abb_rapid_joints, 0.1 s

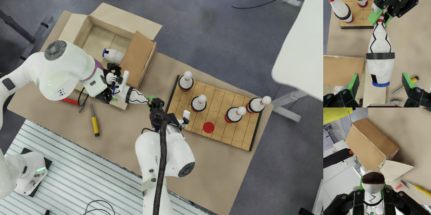R joints 24 -9 13 -131 93 165 17, 527 -48 227, 53 67 -53, -64 -10 -76, 26. L joints -34 -4 8 -109 -20 118 64, 509 81 266, 5 -38 -92, -99 -15 1, 82. Camera 372 -188 1262, 15 9 -99, 44 -90 -1
T_ROB_R: MoveAbsJ [23.8,-8.6,12.5,-131.3,92.9,165.2,16.7], vmax, fine, tool0;
T_ROB_R: g_MoveTo 26.2;
T_ROB_L: MoveAbsJ [-34.4,-4.4,7.5,-109.2,-20.4,118.1,63.7], vmax, fine, tool0;
T_ROB_L: g_MoveTo 82.2;

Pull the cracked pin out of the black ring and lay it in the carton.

T_ROB_R: g_MoveTo 0.3;
T_ROB_L: MoveAbsJ [-34.8,-3.8,7.2,-110.7,-21.1,120.4,64.2], vmax, fine, tool0;
T_ROB_L: g_MoveTo 81.8;
